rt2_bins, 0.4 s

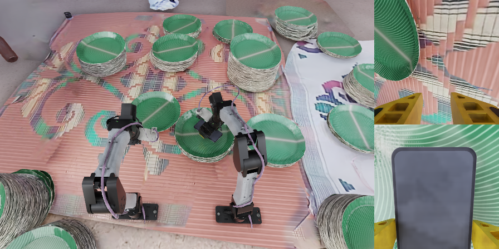R 387 -99 110, 16 23 -96, 77 -64 -2, 70. L 299 239 172, 40 1 -92, -92 3 -40, 27. Camera -185 -5 982, 57 2 -82, 3 -100 0

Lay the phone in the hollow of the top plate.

0 130 130 115 128 127 128 99 128 128 128 128 128 128 179
